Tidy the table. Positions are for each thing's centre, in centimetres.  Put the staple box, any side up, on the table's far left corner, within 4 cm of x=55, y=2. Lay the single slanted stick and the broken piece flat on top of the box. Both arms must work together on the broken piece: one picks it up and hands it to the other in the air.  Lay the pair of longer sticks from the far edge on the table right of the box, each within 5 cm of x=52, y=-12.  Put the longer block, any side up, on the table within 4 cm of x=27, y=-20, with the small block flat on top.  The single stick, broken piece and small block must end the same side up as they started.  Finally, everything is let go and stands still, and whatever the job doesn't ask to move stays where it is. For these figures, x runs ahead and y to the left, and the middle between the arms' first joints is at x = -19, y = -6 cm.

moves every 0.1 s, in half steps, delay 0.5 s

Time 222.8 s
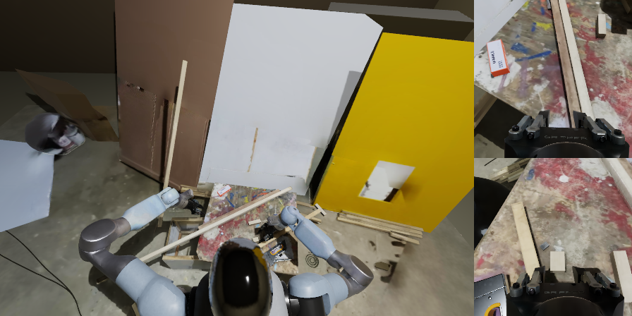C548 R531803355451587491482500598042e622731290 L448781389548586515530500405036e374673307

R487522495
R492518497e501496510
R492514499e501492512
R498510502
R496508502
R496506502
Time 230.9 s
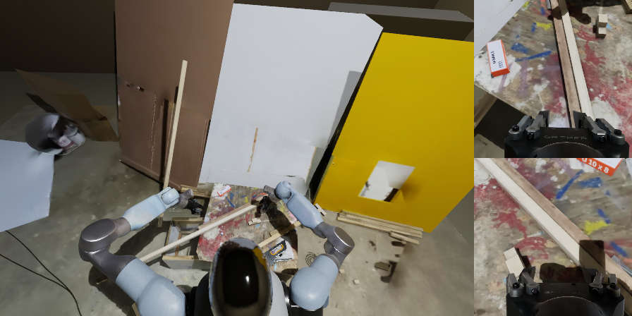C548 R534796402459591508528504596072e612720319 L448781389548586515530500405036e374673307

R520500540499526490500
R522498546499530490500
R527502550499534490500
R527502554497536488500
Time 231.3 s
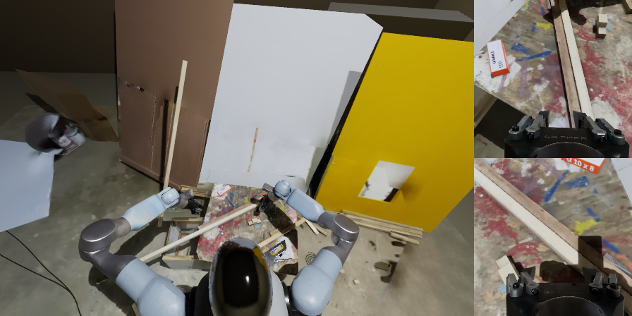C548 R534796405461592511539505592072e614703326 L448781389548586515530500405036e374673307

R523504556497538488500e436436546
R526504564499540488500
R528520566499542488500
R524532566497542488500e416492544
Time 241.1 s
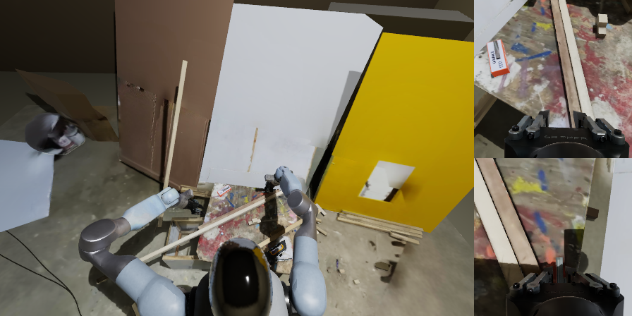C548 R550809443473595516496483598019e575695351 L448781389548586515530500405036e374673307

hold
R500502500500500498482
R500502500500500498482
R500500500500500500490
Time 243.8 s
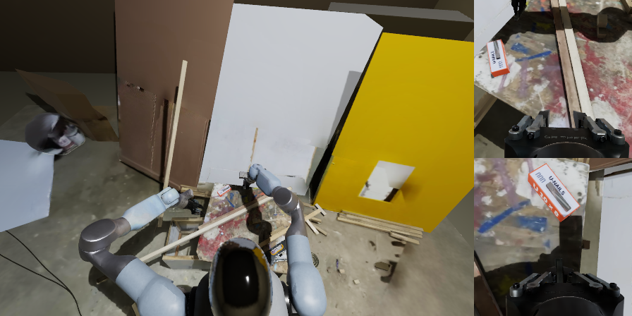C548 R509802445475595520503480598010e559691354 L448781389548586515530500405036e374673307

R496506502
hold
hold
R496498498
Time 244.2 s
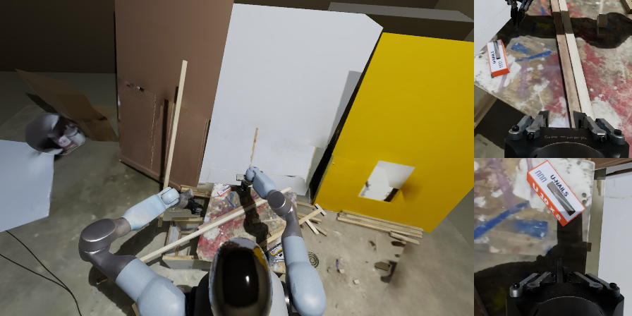C548 R505808446476595521503479598010e553699353 L448781389548586515530500405036e374673307

R496498498
hold
hold
hold
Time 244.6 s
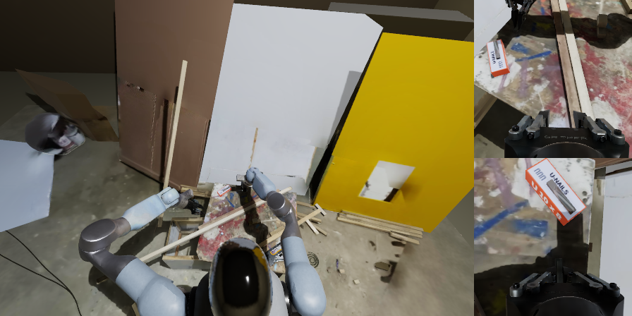C548 R505810446475595521504479598010e553701353 L448781389548586515530500405036e374673307

R500498502502502500514
R500498502502502500509
R500500498500500500507
hold
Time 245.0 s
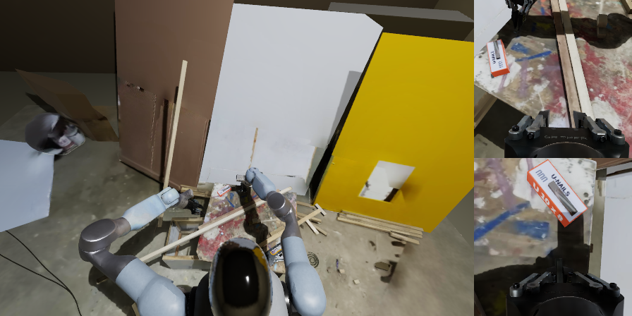C548 R504810445475595521504480598010e553701353 L448781389548586515530500405036e374673307

hold
hold
hold
R502474498
R504448498
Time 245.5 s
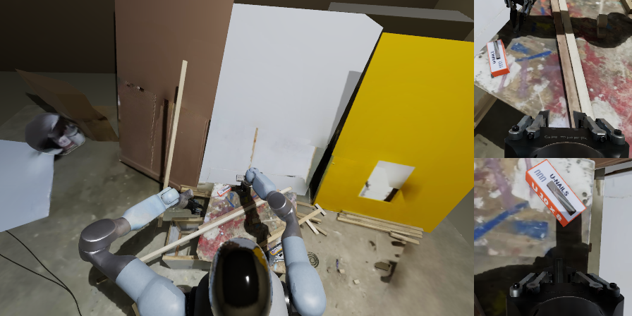C548 R505810446475595522504479598018e554700353 L448781389548586515530500405036e374673307

R534426501500498498500
R560426496500496496500
R600456497499496492500
R616486493497494490500e567490490
R626504490495494488500e563506486
R620502495497498490500
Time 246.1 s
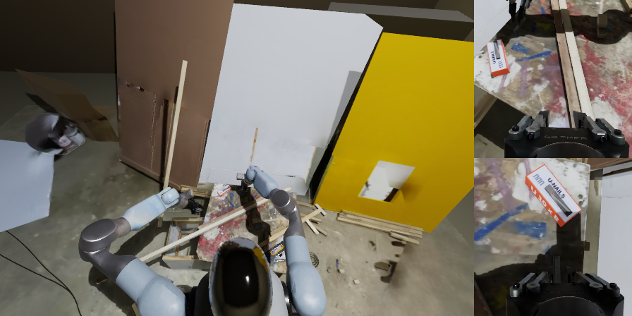C548 R506804445476595521504479598018e559695354 L448781389548586515530500405036e374673307

R620504497497498490500
R624504498497496488500
R611520506499496490500
R593536507499498492500e507538493
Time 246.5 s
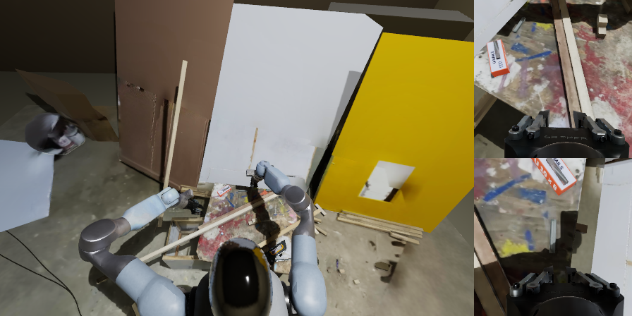C548 R524796445481596520500479598018e570688353 L448781389548586515530500405036e374673307

R555546503
R520544504
R500524504
R502510500
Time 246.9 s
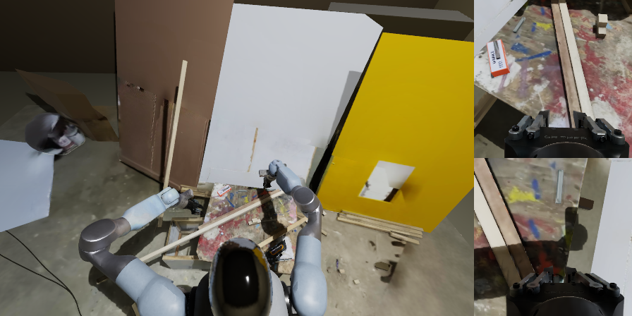C548 R551797445487598518495482598018e579689350 L448781389548586515530500405036e374673307

hold
hold
hold
R500512502500496500500
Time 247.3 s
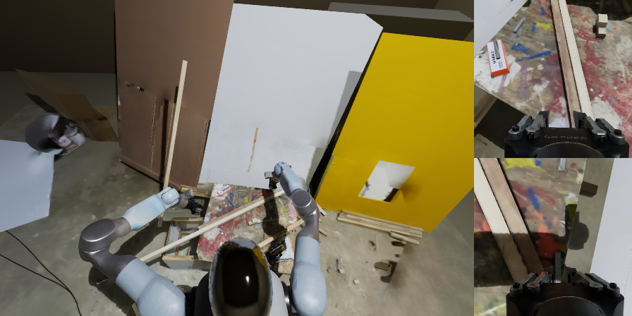C548 R560804446490598517494482598018e578695350 L448781389548586515530500405036e374673307

R498524504500492498500
R498528502500494498500
R500522502
R504516502
R500514500
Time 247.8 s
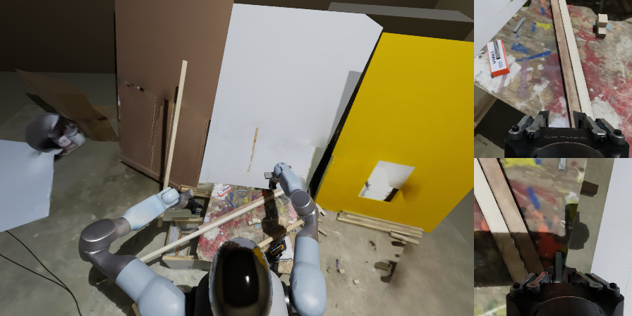C548 R560805446490598517494482598018e577696350 L448781389548586515530500405036e374673307

R500508500
hold
hold
R498502498
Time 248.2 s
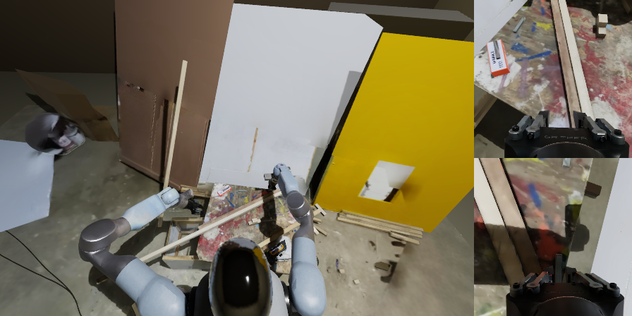C548 R559809447490598517490482598018e573701351 L448781389548586515530500405036e374673307

R496502498
hold
hold
hold
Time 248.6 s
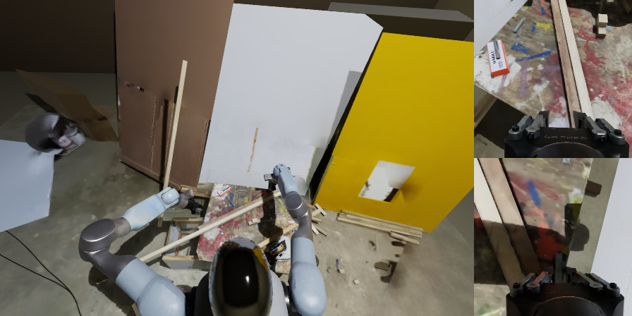C548 R560810447490598517490482598018e571702351 L448781389548586515530500405036e374673307

hold
R500502498500500500482
R500502498500500500482
R502500500500500500490
R502500502500500500491
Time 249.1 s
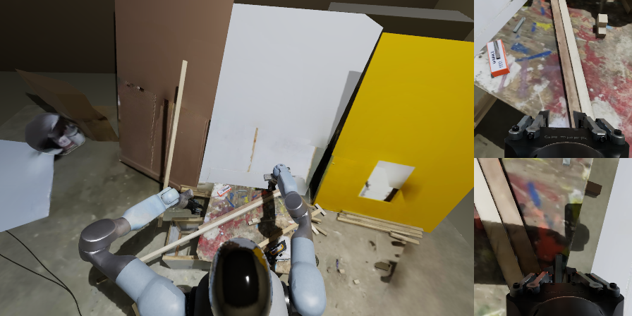C548 R559810447490598517490482598018e571702351 L448781389548586515530500405036e374673307

R502500502500500500491
R500500500500500500491
hold
hold
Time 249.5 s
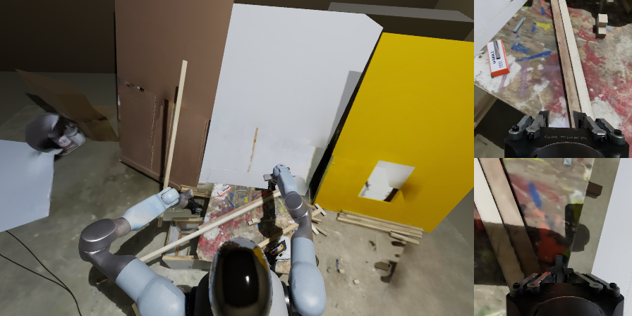C548 R559811447490598517490482598010e571702351 L448781389548586515530500405036e374673307

hold
hold
R498480502
R496460502
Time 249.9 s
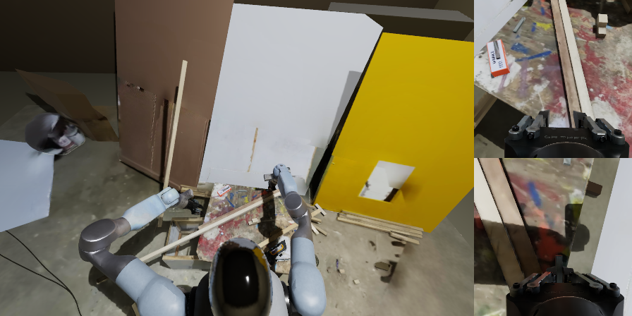C548 R559811447490598517490482598010e571702351 L448781389548586515530500405036e374673307

R468440501502502500491
R440436498
R396460488500502502491
R380484483502506502491
R369496478502506502491
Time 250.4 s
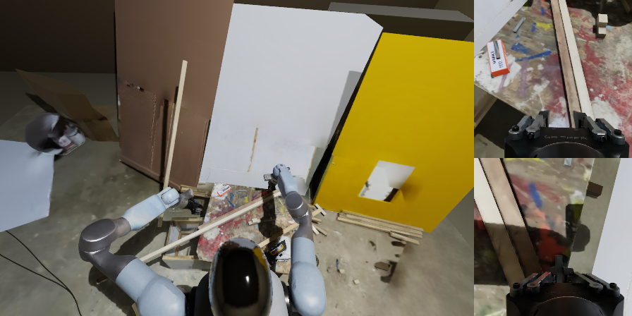C548 R559810446490598516490483598010e571702351 L448781389548586515530500405036e374673307

R367496478502506502491e471510507
R372496482502506500491e462520506
R370500480502508502491
R390512484502506502491
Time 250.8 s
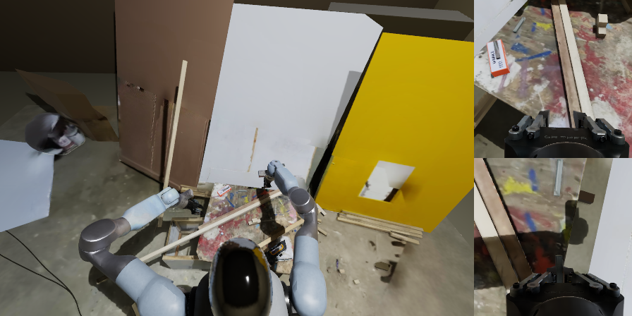C548 R547800446491598518495482598010e575692351 L448781389548586515530500405036e374673307

R415524488502504502491
R455536494
R476538498
R494532503
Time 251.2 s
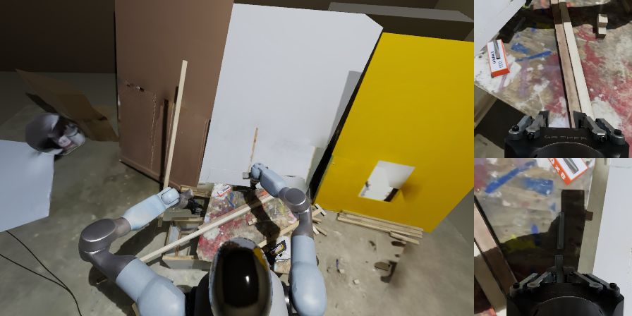C548 R521799442493598520501480598010e568693353 L448781389548586515530500405036e374673307

R498524502500502500491
R502518504
R500514504
R500506504
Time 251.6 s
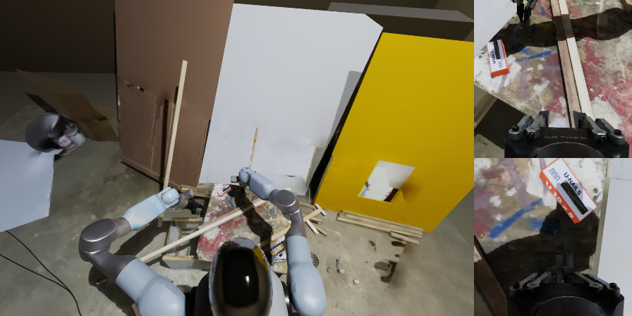C548 R506805439492597521503479598010e559697353 L448781389548586515530500405036e374673307

R500500504
R502498504
hold
hold
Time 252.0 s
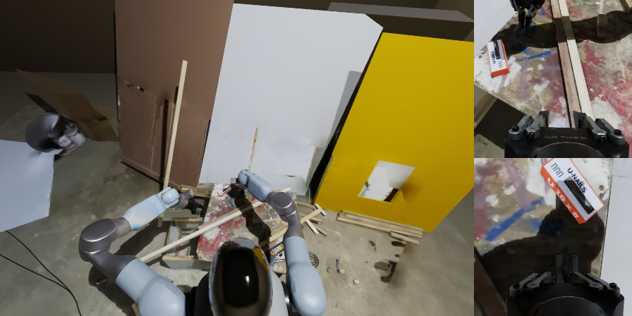C548 R505810439492598521504480598010e556701353 L448781389548586515530500405036e374673307

R500498502500500500514
R500498502500500500509
R500498500500500500506
hold
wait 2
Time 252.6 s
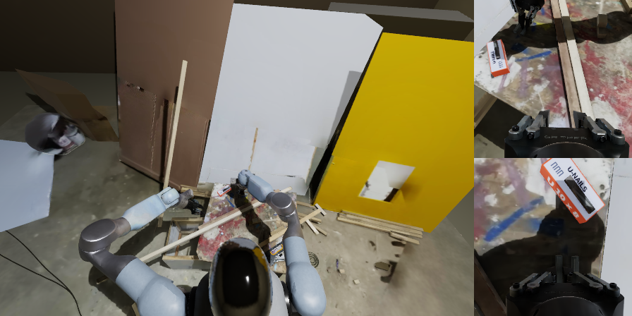C548 R505810439492597521504479598011e556701353 L448781389548586515530500405036e374673307

hold
R504472500 L525506486500510498483
R504446498 L550512473500520498483
R527420487501508506500 L582520454498534496488
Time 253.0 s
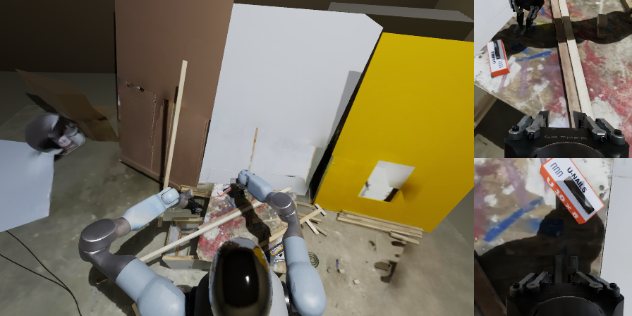C548 R505810439492597521504479598018e556701353 L448781389548586515530500405036e374673307

R550416471499516512500 L601524442498544496500
R585436460498524518500 L610528435498548496500
R591458447496526522500 L612528435497548494500e543532556
R605472442494528523500 L614528435497548494500e548538558
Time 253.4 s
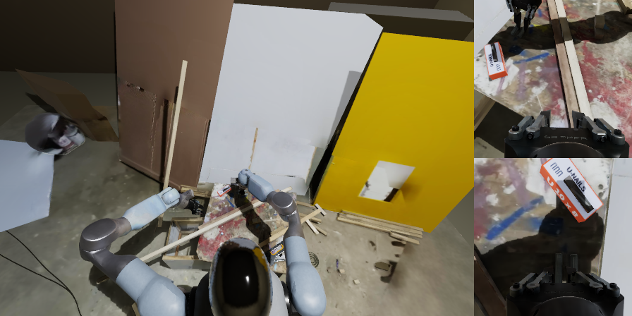C548 R506807439493598521504479598018e559699353 L451781388549586514526500403028e375673309

R603472444494528523500 L615526439499546494500
R603474444494530523500 L617526437499548494500
R608472448496530520500e605472418 L613526437497548494500
R602472452496528518500 L611534439497546494500
